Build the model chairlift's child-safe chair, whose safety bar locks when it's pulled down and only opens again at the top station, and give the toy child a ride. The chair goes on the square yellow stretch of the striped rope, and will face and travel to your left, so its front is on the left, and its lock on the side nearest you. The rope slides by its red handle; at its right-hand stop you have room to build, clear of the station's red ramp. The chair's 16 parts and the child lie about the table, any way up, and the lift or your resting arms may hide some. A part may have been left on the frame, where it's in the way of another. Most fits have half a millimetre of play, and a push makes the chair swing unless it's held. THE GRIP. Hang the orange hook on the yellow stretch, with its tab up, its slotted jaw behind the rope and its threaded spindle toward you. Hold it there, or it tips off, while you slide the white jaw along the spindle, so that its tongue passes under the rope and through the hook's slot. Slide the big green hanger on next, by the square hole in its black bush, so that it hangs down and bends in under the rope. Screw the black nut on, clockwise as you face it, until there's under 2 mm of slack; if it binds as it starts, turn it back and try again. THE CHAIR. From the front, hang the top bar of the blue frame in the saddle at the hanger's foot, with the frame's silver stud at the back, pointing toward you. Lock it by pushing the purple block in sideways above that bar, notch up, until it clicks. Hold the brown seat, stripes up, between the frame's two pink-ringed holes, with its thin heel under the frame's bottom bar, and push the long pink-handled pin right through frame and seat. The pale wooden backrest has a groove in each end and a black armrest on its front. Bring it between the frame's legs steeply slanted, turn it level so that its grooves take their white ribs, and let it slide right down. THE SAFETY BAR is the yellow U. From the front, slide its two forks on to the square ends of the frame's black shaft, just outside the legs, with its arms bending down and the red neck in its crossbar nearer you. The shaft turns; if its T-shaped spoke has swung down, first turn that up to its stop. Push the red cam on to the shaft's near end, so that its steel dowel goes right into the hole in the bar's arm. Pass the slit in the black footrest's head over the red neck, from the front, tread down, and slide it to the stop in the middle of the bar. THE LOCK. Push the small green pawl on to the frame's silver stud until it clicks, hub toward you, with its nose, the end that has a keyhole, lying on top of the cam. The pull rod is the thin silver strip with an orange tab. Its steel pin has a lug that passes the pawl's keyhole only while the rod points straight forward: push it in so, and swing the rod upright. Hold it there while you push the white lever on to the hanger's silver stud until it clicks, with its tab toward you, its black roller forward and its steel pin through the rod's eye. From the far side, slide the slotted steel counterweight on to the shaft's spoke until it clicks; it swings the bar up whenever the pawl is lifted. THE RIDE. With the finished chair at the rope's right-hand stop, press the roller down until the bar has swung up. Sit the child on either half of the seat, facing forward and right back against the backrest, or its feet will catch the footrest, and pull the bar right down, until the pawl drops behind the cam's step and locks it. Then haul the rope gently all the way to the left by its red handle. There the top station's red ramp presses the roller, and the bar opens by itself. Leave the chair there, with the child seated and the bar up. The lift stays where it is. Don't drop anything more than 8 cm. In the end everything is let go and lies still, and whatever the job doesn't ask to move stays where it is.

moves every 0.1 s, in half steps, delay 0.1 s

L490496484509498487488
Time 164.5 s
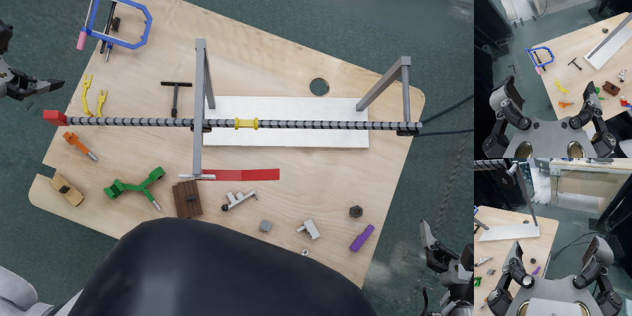C581 R598704258510528595599500490121e541683137 L411701332554560559573501432121e391685217

L480492470521496476488
L460494449529490459477
L450492435536488449483e447420377
L441492402547490442471e433394371
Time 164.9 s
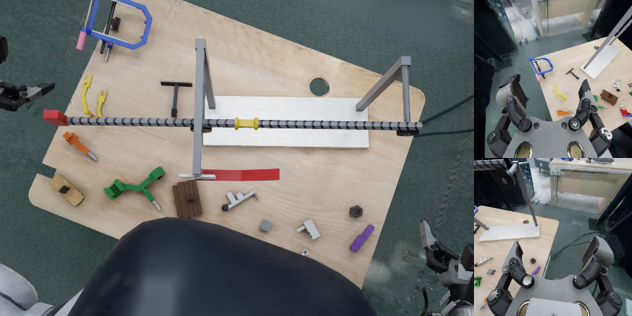C581 R598704258510528595599500490121e541683137 L407697327562534571576497435096e392683208

L440482375561492434479e452406388
L460462339574496443461e493424388
L478440305587498454471e517432384
L526422299580502465478e533428375
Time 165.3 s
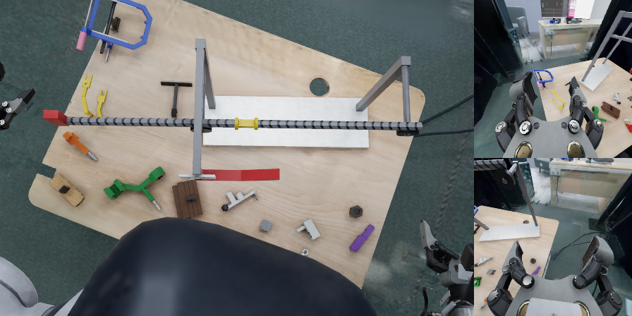C581 R598704258510528595599500490121e541683137 L402693318562504578578498438052e389673194

L573408299571506473492e545420372
L610414335548510477500e543424387
L626426390522510480500e533434415
L590464464496506486500
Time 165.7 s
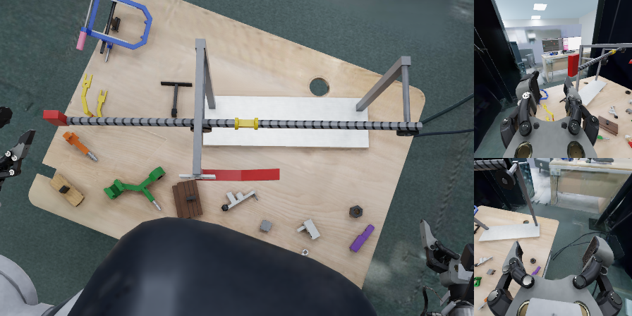C581 R598704258510528595599500490121e541683137 L417680294562475574577505437045e393665180

L556480500492504494500
L529492499e486482495
L510496497e482484501
L503502497
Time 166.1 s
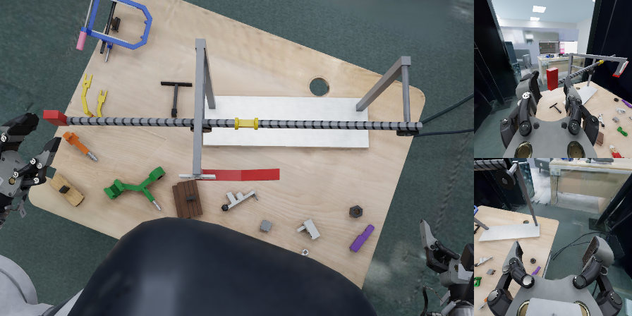C581 R598704258510528595599500490121e541683137 L424678294563475574576501435045e394661176

hold
hold
L506498507
L512498513
L515496519
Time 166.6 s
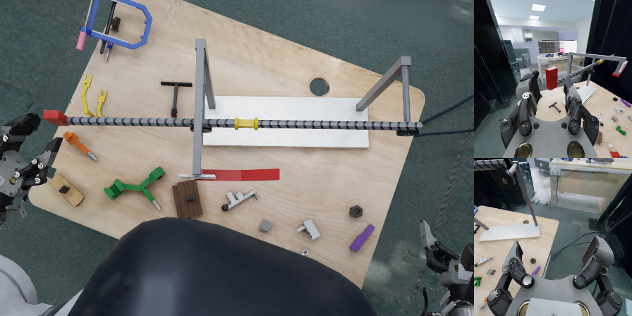C581 R598704258510528595599500490121e541683137 L425678295563476574576501435045e393660177

L515496519e474498517
L511496512e469490514
L512498505
L510498508
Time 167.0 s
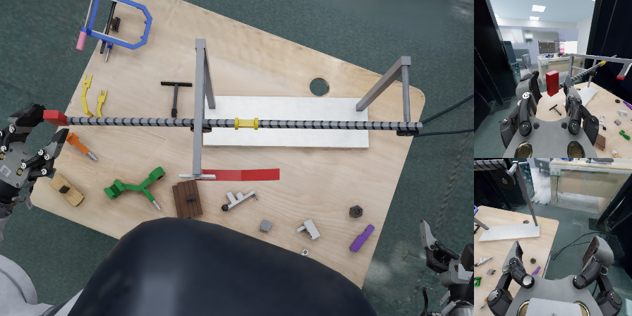C581 R598704258510528595599500490121e541683137 L427677298563476574576501435045e390661179

L511496510
L511494510
L509494510
L509494510e488502509
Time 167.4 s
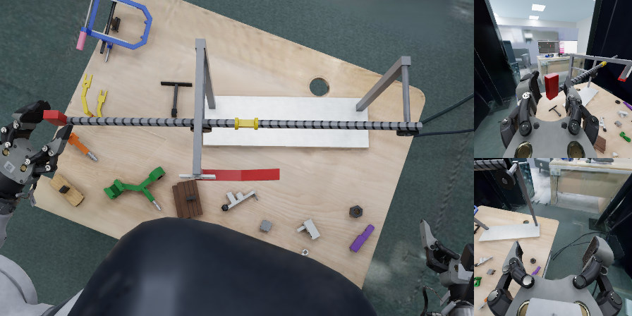C581 R598704258510528595599500490121e541683137 L429677300563476574576501435045e389661180

L506496507501500498460e489498507
L504500501499502498460
L500500500499500498467
L500500500500500500473
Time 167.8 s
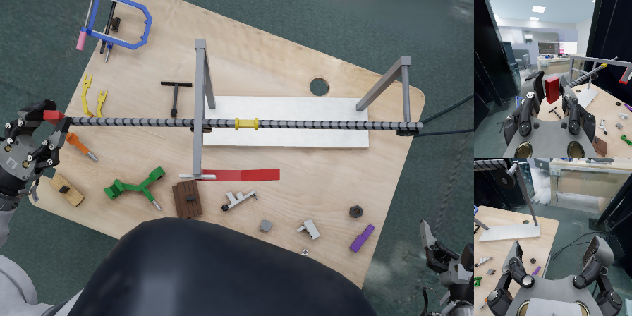C581 R598704258510528595599500490121e541683137 L430676301563475574576500435028e388661181

L500502500500500500473
L500502500500500500473
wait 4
L508500500
L514500498
L531502498
L545502499
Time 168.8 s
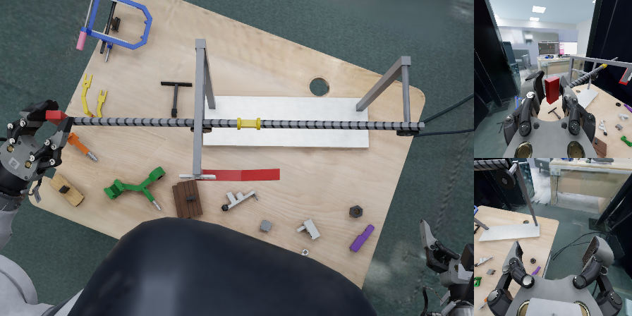C581 R598704258510528595599500490121e541683137 L432676300562474574576500436028e389662181

L560500499
L566500499
L574500497
L578500498
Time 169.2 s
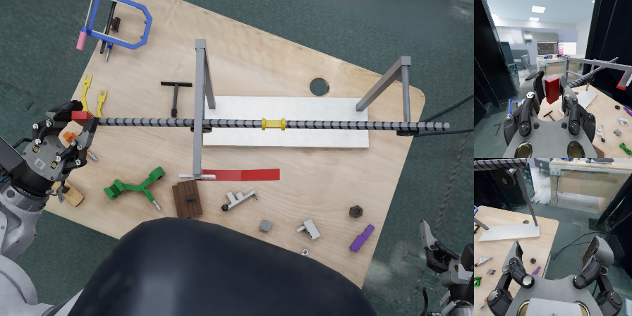C581 R598704258510528595599500490121e541683137 L444676300562474574577500436028e393665180

L549500499
L549500497
L560500499
L549500497
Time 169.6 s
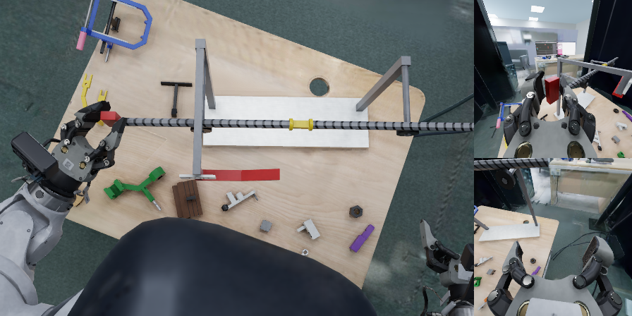C581 R598704258510528595599500490121e541683137 L456676300562474574577500436028e397668180

L543500497
L543500499
L545500499
L527500499
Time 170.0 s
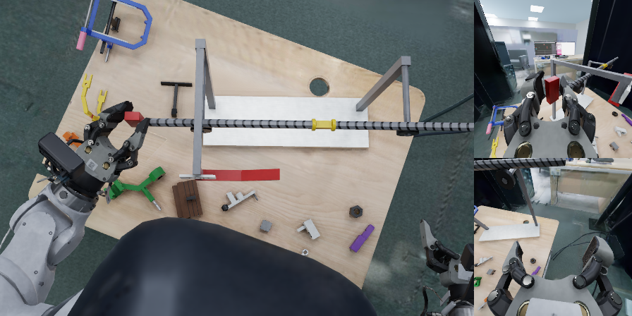C581 R598704258510528595599500490121e541683137 L463676300562474574577500436028e400670180

L522500498
L522500498
L522500498
L520500499
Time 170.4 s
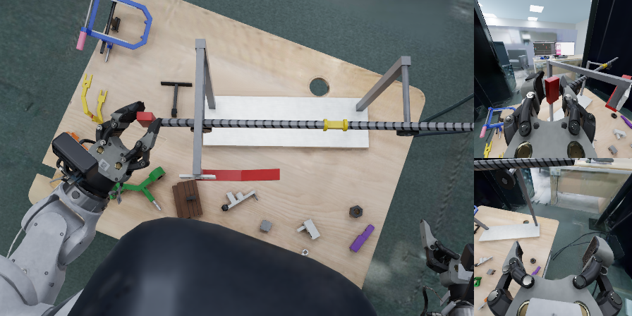C581 R598704258510528595599500490121e541683137 L467676300562474574576500436028e402672181

L518500499
L512500499
L512500499
L514500498
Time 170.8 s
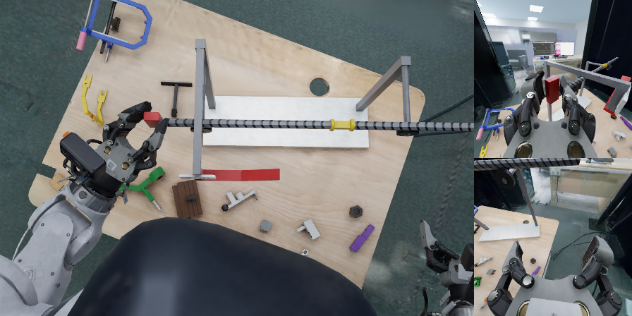C581 R598704258510528595599500490121e541683137 L469676300562474574576500436028e403672181

L516500498
L510500499
L506500498
L504500499
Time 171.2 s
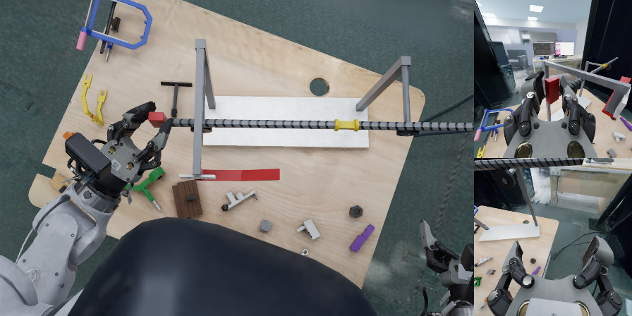C581 R598704258510528595599500490121e541683137 L471676300562474574577500436028e403673181

L504500499
L504500499
L504500499
L504500499
L504500499
L504500499
L504500499
L504500499
L504500499
L504500499
L504500499500502500518
L504500499500502500518
L504500499498502501516
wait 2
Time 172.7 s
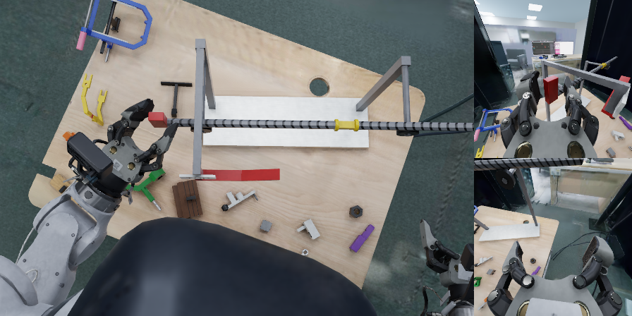C581 R598704258510528595599500490121e541683136 L471676300563475574576500435045e403673181

hold
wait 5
R498494478505496505495 L486506485
R499488455511490510495 L473510470
R500490421515486519490 L455532469496498509500
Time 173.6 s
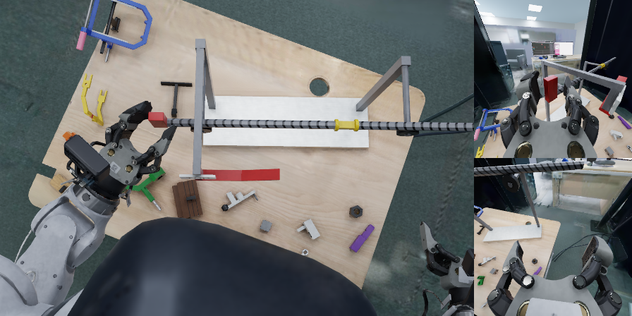C581 R596702255505523597600504494117e542680133 L469677297563475573576499435045e402670179

R499490401519482524492 L441550474491498515500
R480522408499482544483e550412431 L427574488486496524500
R460552428478482559487e585392430 L415592500481494532500
R436576461456482559484 L411598507481494536500
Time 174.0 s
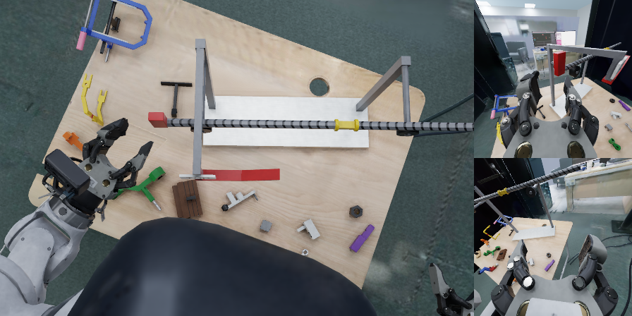C581 R592703239487518598594534506099e548668125 L456690294564491576577506436045e396663176

R431582483444488554490 L409598509479494539500
R429570496438490547486 L410598511479496537494
R433562497434492540490 L410596511479496537494
R437554498432494534487 L410598511479494539492
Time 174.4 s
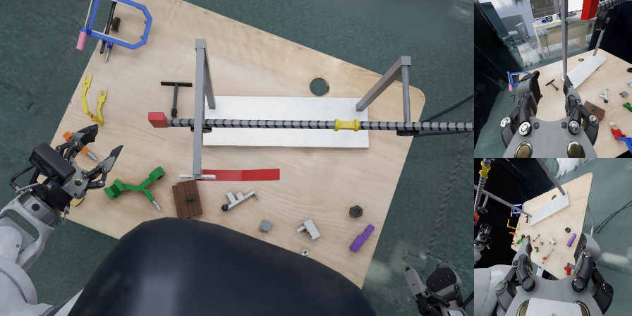C581 R581718236472550582575564486083e567653122 L438710296560519578576516437040e391660178

R440552499431496530491 L409596509481494536495
R444548500430496527487 L410596511481494536493
R447546502429494523491 L408596514481494536495
R448544507428494517490 L415590514481496536500
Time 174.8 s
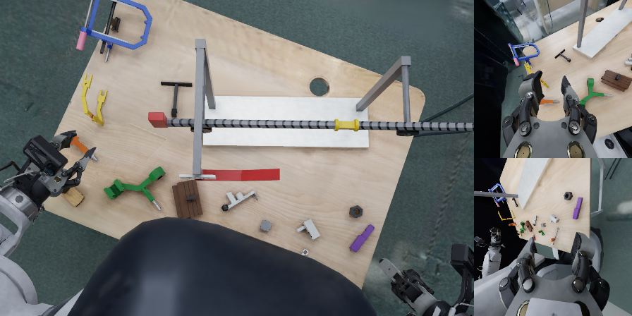C581 R570730235459577548560563451068e587649134 L420730298549545575573526437032e386660182

R453548508427494513494 L417586514480496534500
R455560526427496505500 L429572512485496529500
R462582537415504500500e494662659 L439562512488496524500
R442592577417512497500e474684691 L457546509491498519500
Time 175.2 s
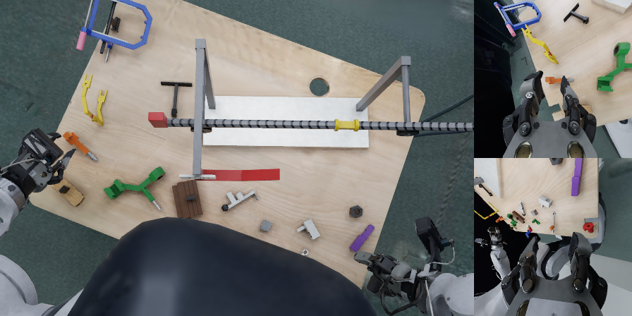C581 R564739233454587515558543430062e602651155 L405745300535563569568533435032e383663188

R409596617417514499500e518586791 L469536506493498514500
R399590634424510495500e525524839 L485520504498498507500
R417590631424502485500e513486858 L496508501
R453586614429496473500e499462843
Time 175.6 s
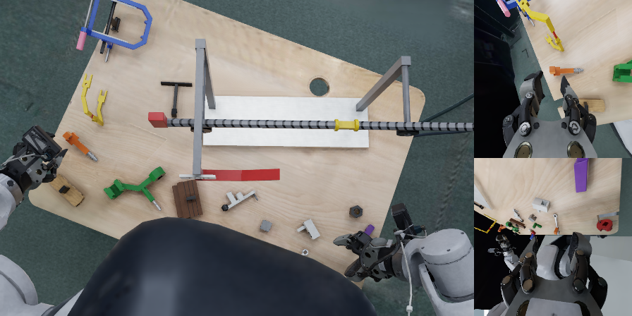C581 R548749243443582501545532416062e601664174 L401750300530567568567536435032e382664190

R491578600435492463500e486442816
R533560580450490457500e485432752
R564538562468490457500e487432679
R567516549487494466500e492446603
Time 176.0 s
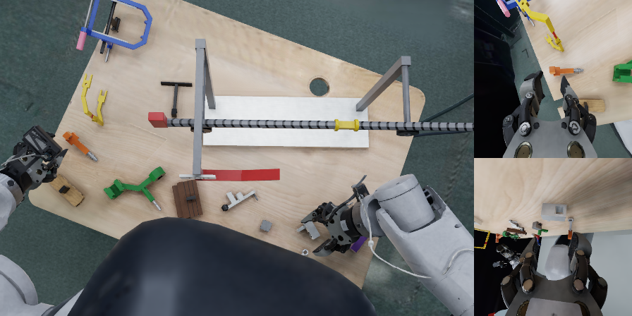C581 R543759252452584475549503413062e600664202 L401750300530567568567536435032e382664190

R534500526500496485500
hold
hold
hold
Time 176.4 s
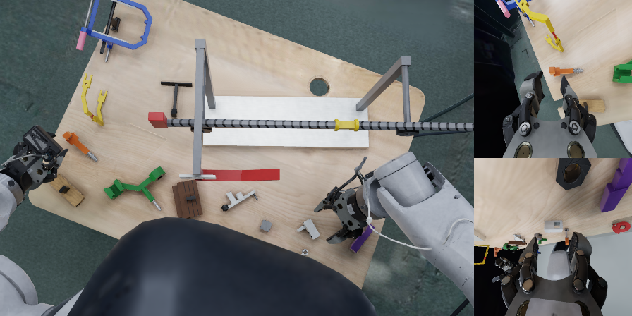C581 R548759255457587475550499414062e599659212 L401750300530567568567536435032e382665190

hold
L505512511500496500500
L510526524500490500500
L516528529499492498500
L515526527
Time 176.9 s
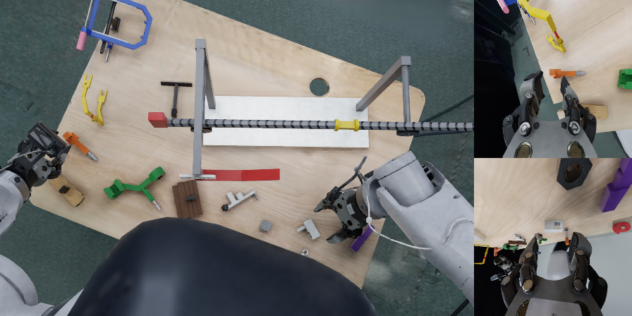C581 R548759255457587475550500414062e599659212 L403754304527567569570535438032e384668192

L510522524
L510520522
L505510513500498500468
L502502506500498500468
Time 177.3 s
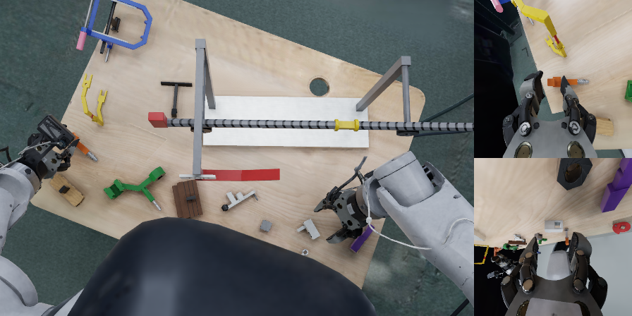C581 R548759255457587475550500414062e599659212 L404758308527567569570535438020e385672196

L500500500500500500480
L500500500500500500486
L500500500500500500486
L500500500500500500486
L500490500
L500480500
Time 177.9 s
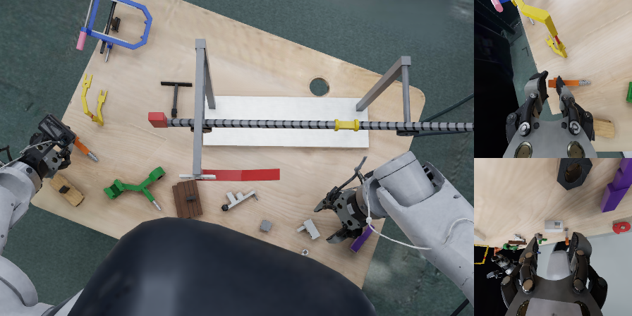C581 R548759255457587475550500414062e599659212 L404757308527567569571535439014e385672196

L500460500
L498448501
L499462502
L498486501
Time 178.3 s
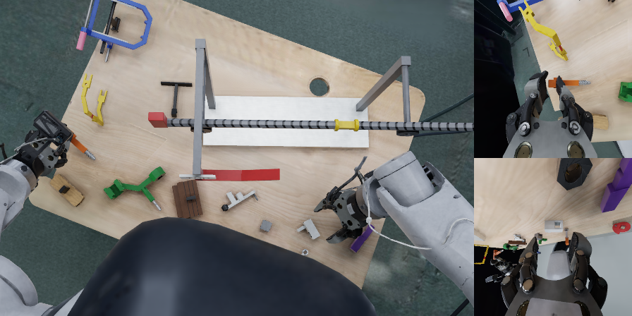C581 R548759255457587475550500414062e599659212 L405750308527567569571535439014e384670194

hold
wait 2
R493516498501504502500
R486532495502506506500
R482538488499506504500
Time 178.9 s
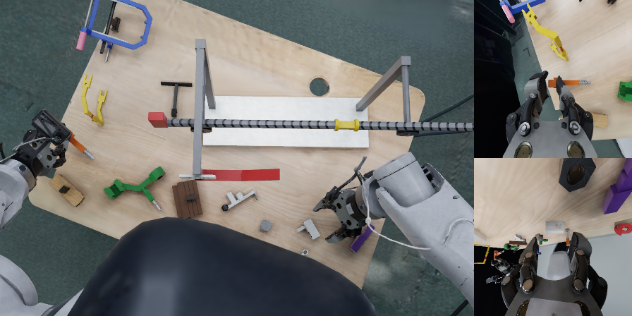C581 R546762256456586477549502413062e598660212 L404750308527567569571535439014e384670193

R482536488
R483530492e490502517
R486526493e491496521
R497514495499500498460
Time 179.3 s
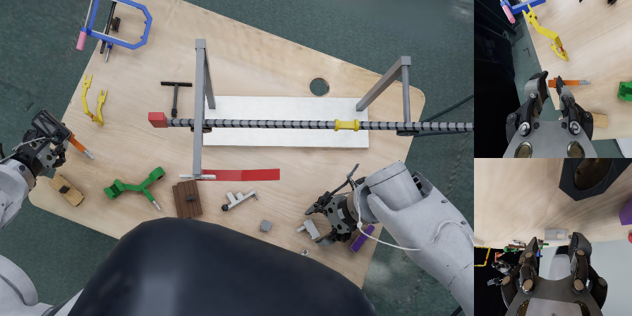C581 R543768254454586477548501412062e597663213 L404750308527567569571535439014e384670193

R499504498500500500460
R500500500500500500460
R502500499500500500460
R502500499500500500460
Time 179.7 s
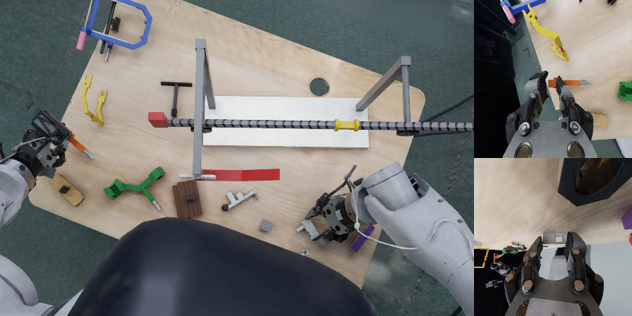C581 R543769253454586477548502412045e596662214 L404750308527567569571535439014e384670193

R502500499500500500460
R502492499
R502482499
R502462499
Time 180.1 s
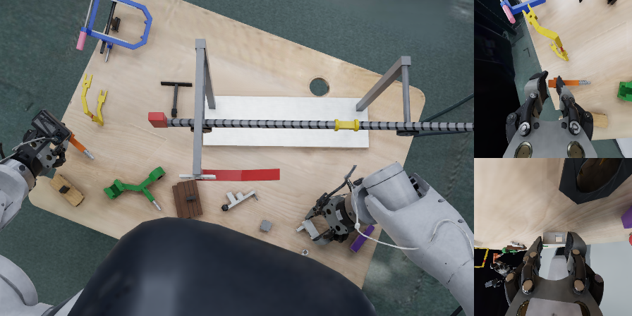C581 R543767253454586477548502412045e597661214 L404750308527567569571535439014e384670193

R502448501e522460498
R501464504e515468502
R507488502
hold
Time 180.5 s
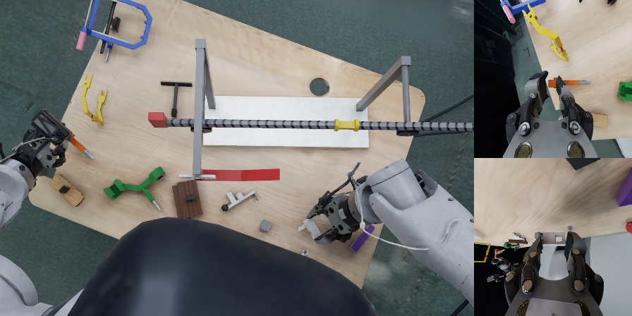C581 R543761254454586477548502412045e600657213 L404750308527567569571535439014e384669193

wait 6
R501492502513496495490 L501474504498502501490
R501484504527492491490 L503450505
R500468506544488486490 L505414513500506500490
R502462508556484483490 L509396512500508500490
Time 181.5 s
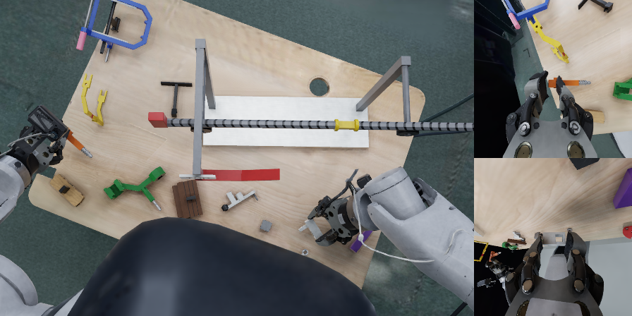C581 R544759255462592491553514416045e603654207 L406741308529568567570533437014e382667192

R497452505561480482490e535464429 L507376519501508502490
R499448504564478477490e527468429 L508368516498508501490
R501444502565474473490 L509362518500510500490
R498444501562472469490 L511362518501510502490
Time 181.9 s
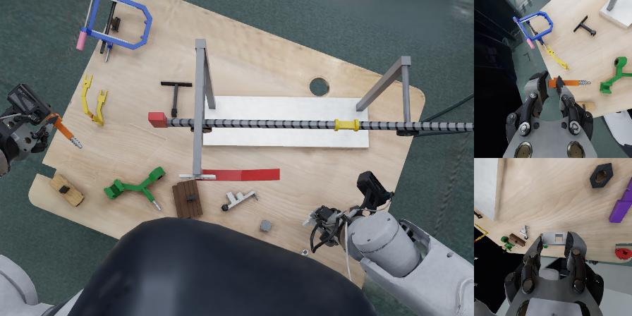C581 R545748259477592531571538440045e609649195 L408715311533569564566531432014e378661192

R495446497555470465490 L515364517501510502490
R494444500552468462490 L523364517501512502490
R496442501547464459490 L533370516499512502490
R498442501544462455490 L541372514499514502490
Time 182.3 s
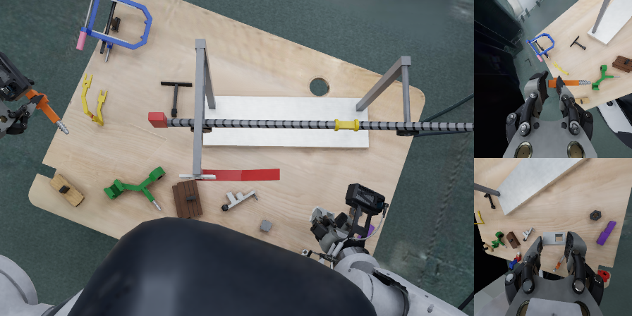C581 R545737260491578562592531475045e610647188 L413689314538570560562529427014e370654200

R502438506543462451490 L557378512498516501490
R500440506539460452490e504488491 L567384511498516501490e462478591
R498438509537456451490e504478493 L588400506498518501490e470484607
R504440507534458448490 L603406506499520498490
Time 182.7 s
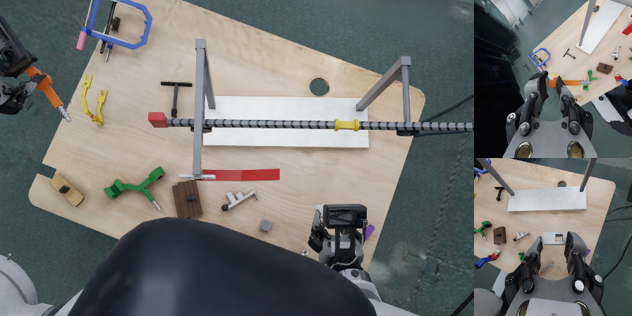C581 R545723262493558581600499510045e611643187 L427667315545572553554525420014e361646217

R504438509534456448490 L614418501498522499490
R503436512534454450490 L615426499498522501490
R505434513536454449490e506454469 L615430499498522501490e503430631
R506436515536456449490e503462439 L614430499496520499490e516416626
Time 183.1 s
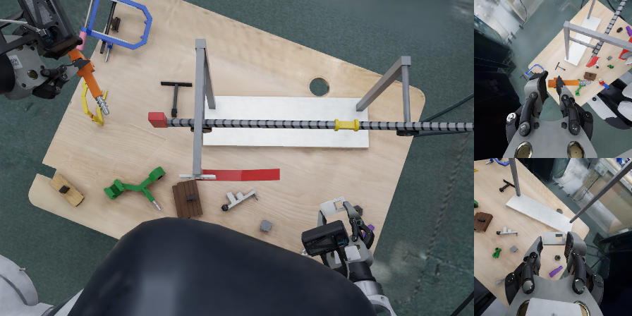C581 R544710264481540590583458536045e612634185 L451652314554572543542522412014e359634241

R512436513539456451490 L616428501496520499490
R514438515542456454490 L616430501496520499490
R517442516543456458490 L615436499496520499490
R514444515545452459490e490490437 L617440498496520499490
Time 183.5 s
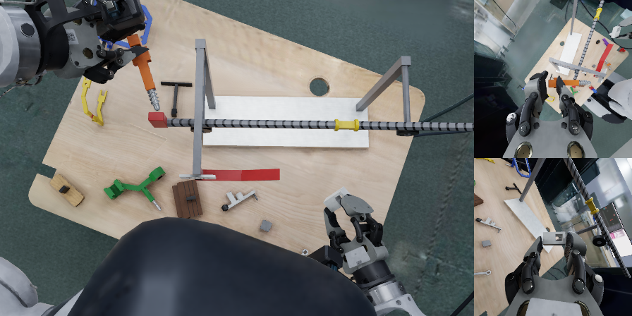C581 R543698266460523589550424542045e612628175 L475638313561573531529516406014e367614262

R514450515546450463490e495492466 L623460497496518499490
R517454518548450469490 L629480495496518499490e589396557
R510464514544448472490 L627516487496518499490e594414552
R507474511543448474490 L621538489496514501490
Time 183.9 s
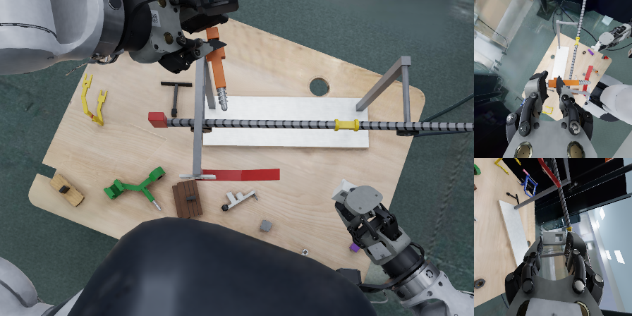C581 R544687268432507573517405526045e612625174 L501633311567572521516513402014e383596275

R503484505536454478490 L616566484494512502490
R502490506530460482490 L609578484496512501490
R500492515519472487490e500508539 L603588481496510501490
R500498525512482491490e501514529 L601592482496510501490
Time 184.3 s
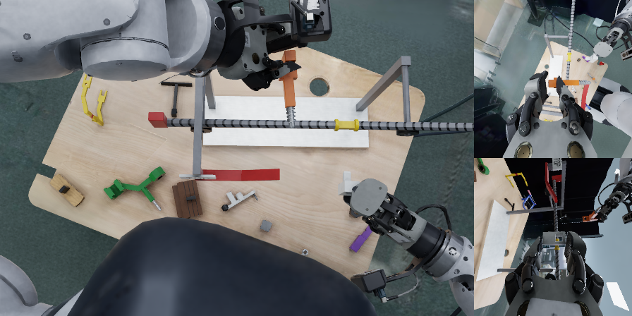C581 R544684269415503552500400507045e612623184 L524646307569571513508510401014e403590285

R502498516505492497490 L596594479497510503490
R502502506 L592592482497508503490
L576582484498506501490
L562576486498506501490
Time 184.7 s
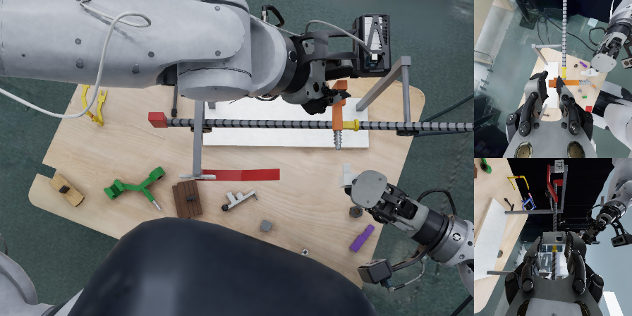C581 R544684271413503550499400504045e612625186 L543663303570572507501508400014e421593292

Re501516487 L534562489
Re500518485 L514552490
L501528498
L499512498
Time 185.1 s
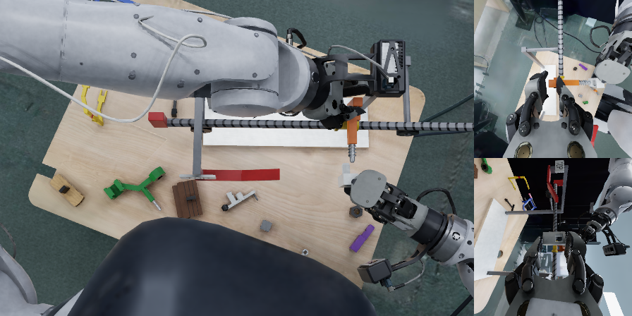C581 R544684271413503549499400504045e613626185 L548672300569572505500507400014e428597295

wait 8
L498504501
L498508499
L497510497502498499490
L497510497
